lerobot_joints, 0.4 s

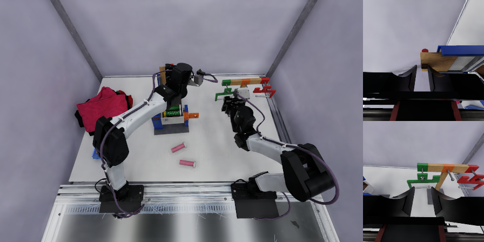R joints 20 78 29 47 20 -3, 398 -218 207, 100 1 -1, 1 -100 6, 46. L joints -41 109 98 -10 -43 77, 482 74 323, 96 7 -26, -26 -1 -97, 31. Camera -114 14 860, 51 1 -86, -1 -100 -2
{"right_j1.pos": 20.5, "right_j2.pos": 78.0, "right_j3.pos": 29.2, "right_j4.pos": 47.4, "right_j5.pos": 20.2, "right_j6.pos": -3.0, "right_grip.pos": 55, "left_j1.pos": -41.0, "left_j2.pos": 108.9, "left_j3.pos": 97.8, "left_j4.pos": -9.7, "left_j5.pos": -43.5, "left_j6.pos": 76.9, "left_grip.pos": 37}

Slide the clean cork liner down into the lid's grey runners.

{"right_j1.pos": 20.5, "right_j2.pos": 78.0, "right_j3.pos": 29.2, "right_j4.pos": 47.4, "right_j5.pos": 20.2, "right_j6.pos": -3.0, "right_grip.pos": 54, "left_j1.pos": -41.4, "left_j2.pos": 107.5, "left_j3.pos": 89.8, "left_j4.pos": -2.6, "left_j5.pos": -43.7, "left_j6.pos": 75.3, "left_grip.pos": 25}
